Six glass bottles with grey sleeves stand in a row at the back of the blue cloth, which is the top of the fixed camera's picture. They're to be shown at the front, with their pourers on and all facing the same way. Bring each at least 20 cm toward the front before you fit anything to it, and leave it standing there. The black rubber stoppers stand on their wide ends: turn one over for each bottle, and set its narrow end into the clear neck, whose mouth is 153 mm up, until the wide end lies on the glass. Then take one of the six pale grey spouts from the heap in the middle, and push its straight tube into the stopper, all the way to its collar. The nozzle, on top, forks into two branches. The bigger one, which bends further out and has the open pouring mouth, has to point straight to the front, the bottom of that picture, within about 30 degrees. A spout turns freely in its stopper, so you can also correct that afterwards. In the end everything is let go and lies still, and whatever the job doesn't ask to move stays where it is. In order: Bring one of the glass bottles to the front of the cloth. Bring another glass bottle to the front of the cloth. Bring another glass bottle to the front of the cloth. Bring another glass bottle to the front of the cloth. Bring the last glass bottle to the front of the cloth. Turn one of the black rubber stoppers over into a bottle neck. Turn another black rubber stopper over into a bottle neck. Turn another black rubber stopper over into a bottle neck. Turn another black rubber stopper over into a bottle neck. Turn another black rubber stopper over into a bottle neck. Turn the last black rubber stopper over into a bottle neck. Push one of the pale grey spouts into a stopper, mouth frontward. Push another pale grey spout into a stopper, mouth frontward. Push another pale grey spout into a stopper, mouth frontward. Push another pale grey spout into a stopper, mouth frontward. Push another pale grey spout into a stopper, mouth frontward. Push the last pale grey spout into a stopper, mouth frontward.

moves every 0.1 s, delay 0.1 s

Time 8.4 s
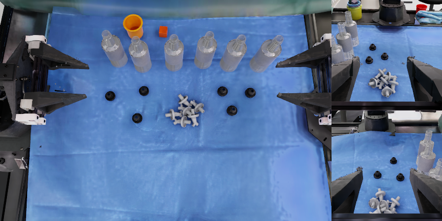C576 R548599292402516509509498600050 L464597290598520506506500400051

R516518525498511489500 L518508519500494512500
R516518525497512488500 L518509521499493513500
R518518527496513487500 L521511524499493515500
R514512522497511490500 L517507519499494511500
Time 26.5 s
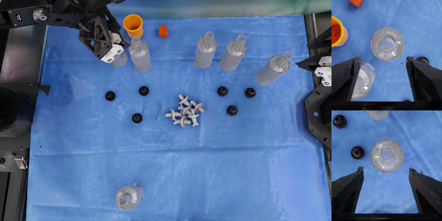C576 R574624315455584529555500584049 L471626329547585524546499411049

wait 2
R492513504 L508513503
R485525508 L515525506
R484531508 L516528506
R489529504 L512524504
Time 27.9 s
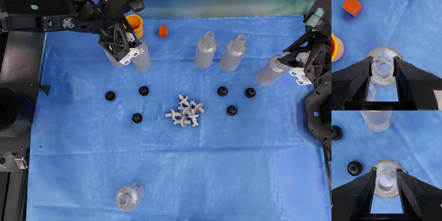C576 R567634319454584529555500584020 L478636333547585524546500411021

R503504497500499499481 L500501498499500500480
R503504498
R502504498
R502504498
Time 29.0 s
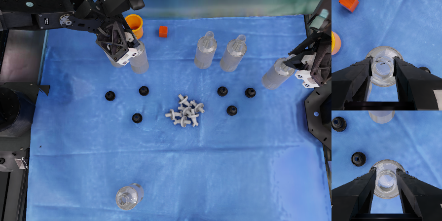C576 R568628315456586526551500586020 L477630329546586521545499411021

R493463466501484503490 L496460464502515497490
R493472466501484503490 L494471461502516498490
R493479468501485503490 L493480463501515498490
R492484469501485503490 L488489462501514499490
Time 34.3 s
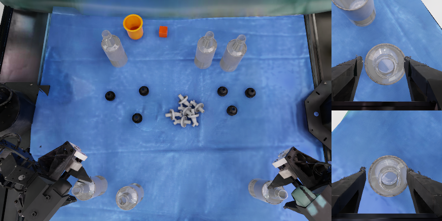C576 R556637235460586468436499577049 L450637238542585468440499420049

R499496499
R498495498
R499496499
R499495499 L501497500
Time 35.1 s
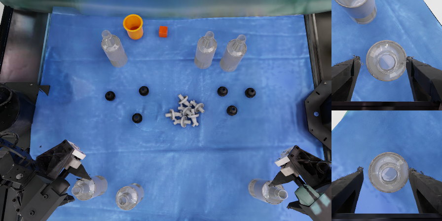C576 R558633236459585467436499577049 L449634239542585469441500420049

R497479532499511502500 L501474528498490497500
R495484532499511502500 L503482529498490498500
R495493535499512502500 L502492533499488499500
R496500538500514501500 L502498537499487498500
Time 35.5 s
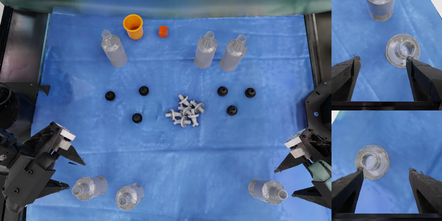C576 R556626246453583470446499584049 L449627249548583472451499413049

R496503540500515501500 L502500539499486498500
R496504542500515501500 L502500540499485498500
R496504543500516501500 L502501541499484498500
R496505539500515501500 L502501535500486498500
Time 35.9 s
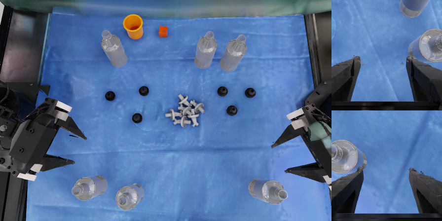C576 R555626259446581478462499592049 L450626263555581481468499405049

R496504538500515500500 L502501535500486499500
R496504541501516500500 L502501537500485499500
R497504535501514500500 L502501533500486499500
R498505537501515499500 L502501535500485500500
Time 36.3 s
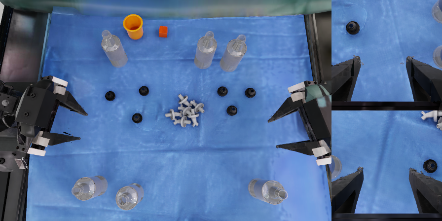C576 R553625272441580489479498598049 L451626277560580491486500401049

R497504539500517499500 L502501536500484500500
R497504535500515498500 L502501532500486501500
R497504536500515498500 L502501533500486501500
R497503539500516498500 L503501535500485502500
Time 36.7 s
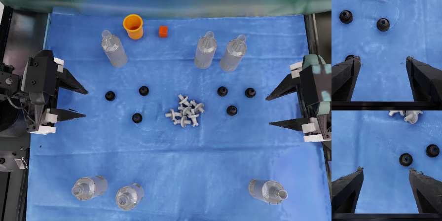C576 R552625283440580498496499600049 L451626288561579502504500400049

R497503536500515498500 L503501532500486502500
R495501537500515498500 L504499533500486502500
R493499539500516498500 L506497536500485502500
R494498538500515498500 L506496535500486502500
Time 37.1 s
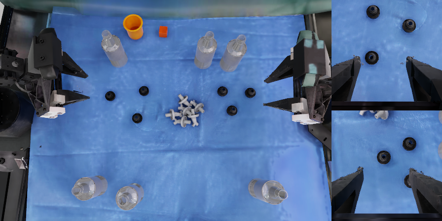C576 R551626296443582509514499599049 L451627300557581513522500402049

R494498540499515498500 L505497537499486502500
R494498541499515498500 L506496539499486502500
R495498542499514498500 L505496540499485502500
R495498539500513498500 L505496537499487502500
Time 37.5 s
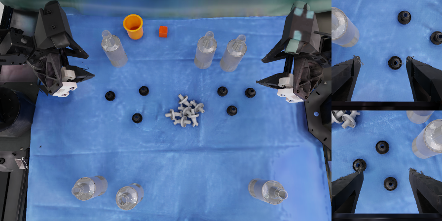C576 R549626309448583518531499595049 L451627314551583522539500408049

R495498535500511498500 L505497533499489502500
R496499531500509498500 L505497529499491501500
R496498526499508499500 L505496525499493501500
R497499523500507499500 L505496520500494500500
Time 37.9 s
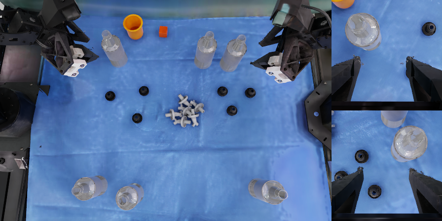C576 R548626319452585523542499591049 L452627324546585526550499414049

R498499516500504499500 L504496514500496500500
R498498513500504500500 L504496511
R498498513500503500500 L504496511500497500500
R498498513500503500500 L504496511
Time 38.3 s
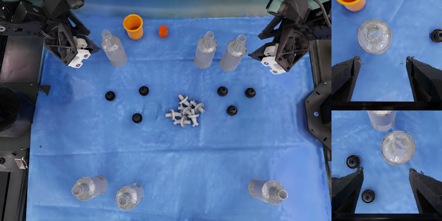C576 R548626323453585524545499589049 L452627328545585528554499416049

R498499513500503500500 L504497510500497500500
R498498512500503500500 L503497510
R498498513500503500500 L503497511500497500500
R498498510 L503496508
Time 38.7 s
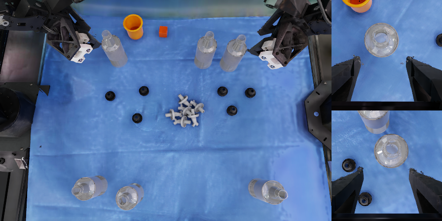C576 R548626326454585525548500588049 L452627331543585529556500417049

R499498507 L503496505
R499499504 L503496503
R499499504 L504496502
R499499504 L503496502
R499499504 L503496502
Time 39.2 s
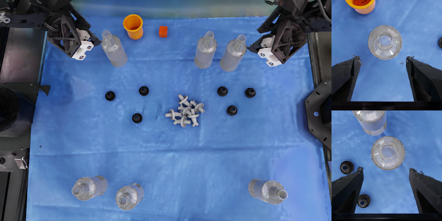C576 R547626327455585526549500587049 L452627332543585530557500418049

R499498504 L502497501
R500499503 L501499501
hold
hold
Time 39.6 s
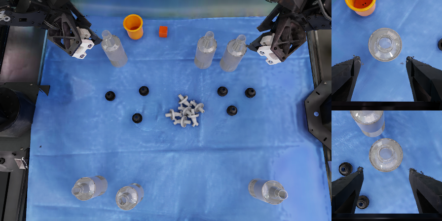C576 R547626328455585526549499587049 L453626332543585530557500418049

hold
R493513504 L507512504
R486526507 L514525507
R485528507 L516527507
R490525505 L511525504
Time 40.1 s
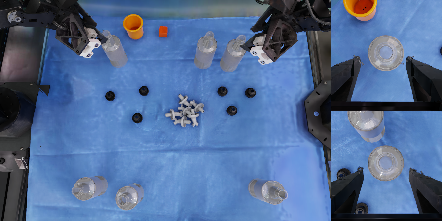C576 R543631330454585527549499587049 L457631335544585531558500419049

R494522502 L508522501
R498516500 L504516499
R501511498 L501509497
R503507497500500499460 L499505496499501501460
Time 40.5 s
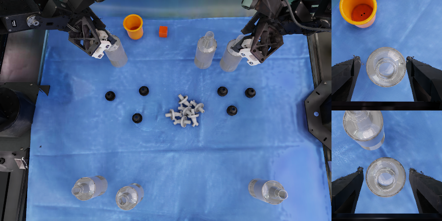C576 R540635331454585527549499587049 L459636337544585531558500419049

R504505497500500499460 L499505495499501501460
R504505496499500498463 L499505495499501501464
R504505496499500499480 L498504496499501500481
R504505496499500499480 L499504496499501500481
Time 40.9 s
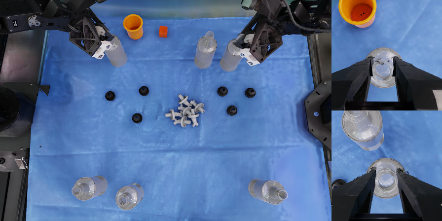C576 R541636332454584527549499587021 L459636337544585530558500418020

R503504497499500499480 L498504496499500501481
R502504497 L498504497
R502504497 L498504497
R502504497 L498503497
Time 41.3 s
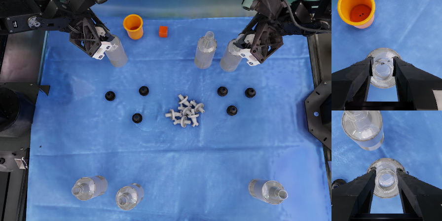C576 R541636332454584527549499587021 L460636337544584531557500418020

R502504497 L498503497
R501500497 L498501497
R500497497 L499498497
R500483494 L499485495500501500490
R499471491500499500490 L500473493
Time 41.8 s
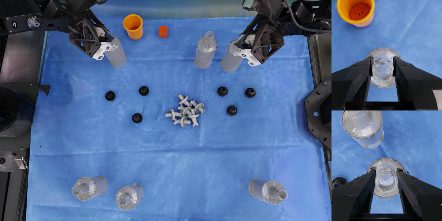C576 R542636330456586526550499587021 L458636335542586529557499418020

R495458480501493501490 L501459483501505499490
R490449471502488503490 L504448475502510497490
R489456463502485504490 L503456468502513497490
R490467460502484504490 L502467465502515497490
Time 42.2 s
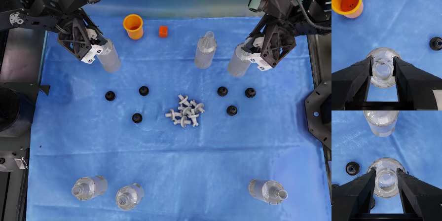C576 R543626321456587521541499591021 L458625326543587524550499413020

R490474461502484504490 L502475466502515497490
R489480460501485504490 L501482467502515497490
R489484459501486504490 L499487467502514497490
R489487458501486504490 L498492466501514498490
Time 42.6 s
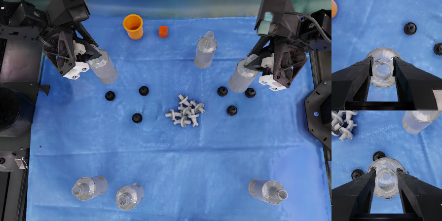C576 R541622306452587512524499597021 L457620314548586516534499406020

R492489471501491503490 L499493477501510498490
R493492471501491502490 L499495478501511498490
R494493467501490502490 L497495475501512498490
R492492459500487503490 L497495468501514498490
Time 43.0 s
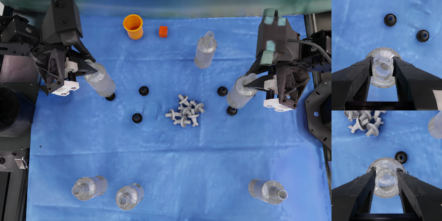C576 R539621293450587506511499599021 L456620303551586508518499402020

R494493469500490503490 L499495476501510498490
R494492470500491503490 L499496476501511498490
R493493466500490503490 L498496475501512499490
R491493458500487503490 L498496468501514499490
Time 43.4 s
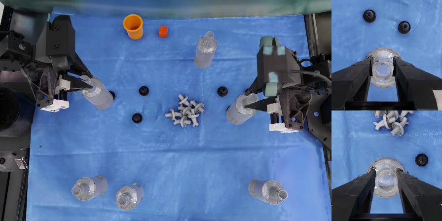C576 R539621281450587499498500600021 L455620293551586501505499400020

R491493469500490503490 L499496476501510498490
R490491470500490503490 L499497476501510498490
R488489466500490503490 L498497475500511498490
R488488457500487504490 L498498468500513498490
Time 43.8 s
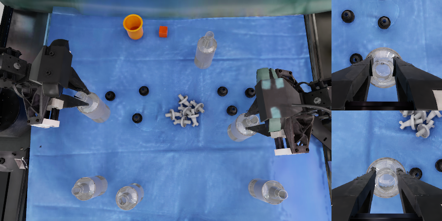C576 R538623272452587494488500599021 L454621285551586496493499400020

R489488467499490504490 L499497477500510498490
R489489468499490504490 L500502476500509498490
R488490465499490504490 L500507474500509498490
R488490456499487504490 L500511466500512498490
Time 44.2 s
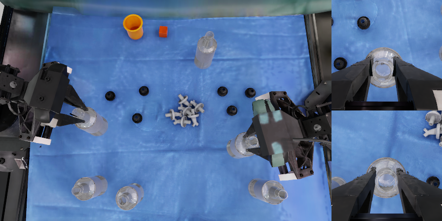C576 R537623258453587488474500597021 L453623274550586488479499402020

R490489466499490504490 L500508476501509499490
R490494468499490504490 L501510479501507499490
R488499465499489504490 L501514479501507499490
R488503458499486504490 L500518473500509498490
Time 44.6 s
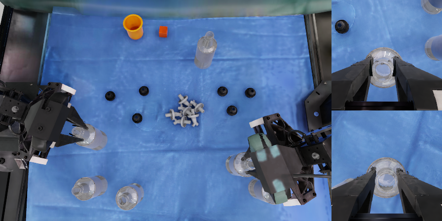C576 R536625249455588483465500594021 L452627266548586484470499405020

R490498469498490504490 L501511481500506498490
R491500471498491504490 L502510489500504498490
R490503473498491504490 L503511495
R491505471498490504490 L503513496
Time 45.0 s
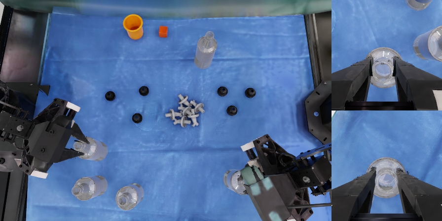C576 R535630240457588478454500589021 L451633261548586481465499406020

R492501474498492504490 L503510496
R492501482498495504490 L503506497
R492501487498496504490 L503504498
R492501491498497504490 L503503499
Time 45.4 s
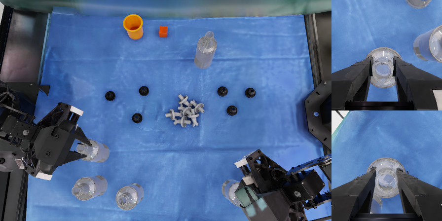C576 R535634234458587475448500585021 L451636260548585481464499407020

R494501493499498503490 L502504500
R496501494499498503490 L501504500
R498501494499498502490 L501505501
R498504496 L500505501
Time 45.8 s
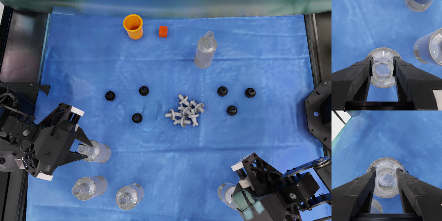C576 R533635233456586473447500585021 L452636260550584480464499407020

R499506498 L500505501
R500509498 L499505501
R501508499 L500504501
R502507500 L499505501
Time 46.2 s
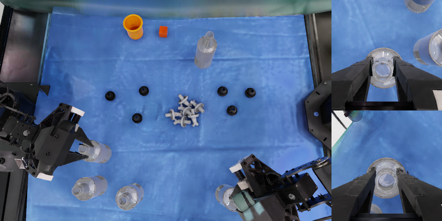C576 R532635232455584472447500585021 L452636260550584480464499407020

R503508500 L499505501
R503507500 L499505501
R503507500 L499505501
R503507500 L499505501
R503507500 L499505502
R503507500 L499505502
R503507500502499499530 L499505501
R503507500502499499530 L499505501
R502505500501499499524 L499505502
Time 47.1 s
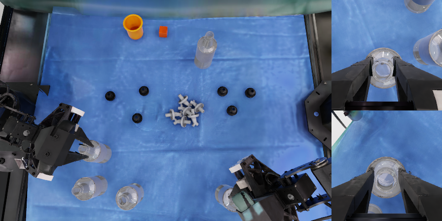C576 R534638232457586473447500585043 L452636260550584480464499407020

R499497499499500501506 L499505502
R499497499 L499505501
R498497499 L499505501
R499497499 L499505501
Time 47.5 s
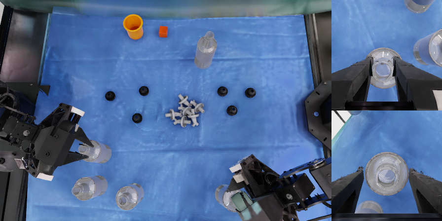C576 R534639232457586473447500585049 L452636260550584480464499407020

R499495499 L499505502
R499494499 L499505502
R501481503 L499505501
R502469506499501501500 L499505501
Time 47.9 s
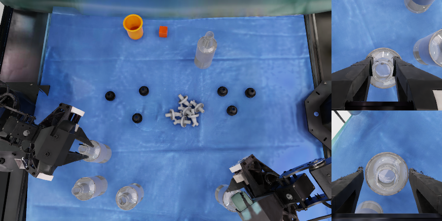C576 R534638232457586473447500584049 L452636260550584480464499407020

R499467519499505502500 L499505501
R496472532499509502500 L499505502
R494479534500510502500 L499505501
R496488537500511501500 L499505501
